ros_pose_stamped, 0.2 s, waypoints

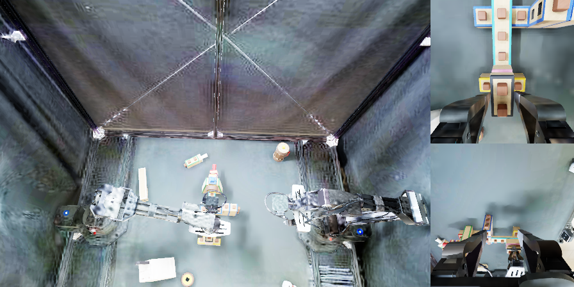R -2 -259 268, -1 31 -95, -100 -1 0, 47. L -54 13 107, 1 0 -100, -3 -100 0, 30. Camera -220 6 1246, 44 0 -90, 3 -100 2
right_pose: {position: {x: -0.0020, y: -0.2587, z: 0.2680}, orientation: {x: -0.702, y: 0.694, z: 0.114, w: 0.111}}
right_gripper: {position: 0.0470}
left_pose: {position: {x: -0.0539, y: 0.0129, z: 0.1071}, orientation: {x: -1.000, y: 0.015, z: -0.004, w: 0.001}}
left_gripper: {position: 0.0304}

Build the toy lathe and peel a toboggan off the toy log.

right_pose: {position: {x: -0.0021, y: -0.2540, z: 0.2641}, orientation: {x: -0.701, y: 0.698, z: 0.105, w: 0.103}}
right_gripper: {position: 0.0479}
left_pose: {position: {x: -0.0576, y: 0.0125, z: 0.1060}, orientation: {x: -1.000, y: 0.018, z: -0.003, w: -0.006}}
left_gripper: {position: 0.0000}
